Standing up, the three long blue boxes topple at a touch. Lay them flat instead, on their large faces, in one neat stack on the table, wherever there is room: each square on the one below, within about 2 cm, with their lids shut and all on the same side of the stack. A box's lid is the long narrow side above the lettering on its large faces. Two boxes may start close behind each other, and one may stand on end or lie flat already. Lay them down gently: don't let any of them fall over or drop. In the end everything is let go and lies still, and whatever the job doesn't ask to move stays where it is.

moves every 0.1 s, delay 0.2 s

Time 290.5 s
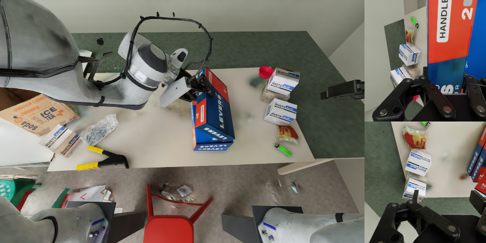C561 R612586316501589545400501500088e613541167 L527620343578563492437578503050e425518261

L510482500501494494490
L511482500501494494490
L511482501501495494490
L511482500500495494490
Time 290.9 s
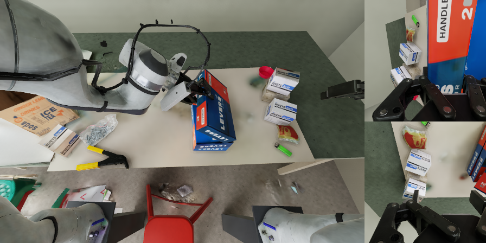C561 R612586316501589545400501500088e613541167 L528622342579561494439579502050e426518261

L510482500500495494490
L508481501500495495490
L507480501500496496490
L506479501500496496490
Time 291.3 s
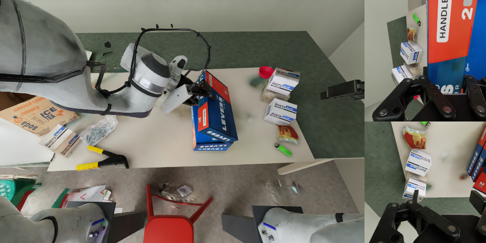C561 R612586316501589545400501500088e613541167 L529623342580560495440580502050e426519262

L506479501499496496490
L506479501499496496490
L505480501500496497490
L504481501500497497490
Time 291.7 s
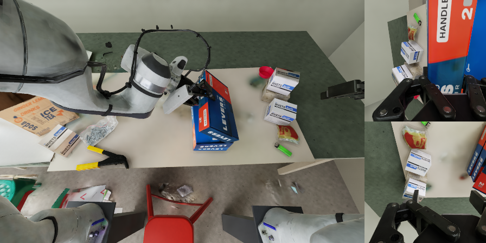C561 R612586316501589545400501500088e613541167 L530623342581559496441581501050e426519261

L502482501
L500485501
L499491500
L498497499
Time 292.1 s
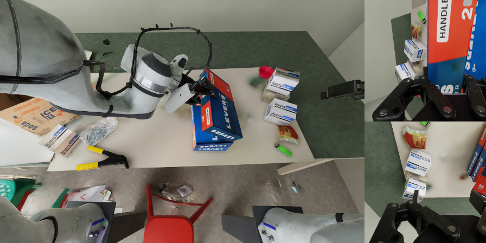C561 R612586316501589545400501500088e613541167 L531618342582557498443582501050e426518260

L498502499
L497504498
L497504498
L498503499
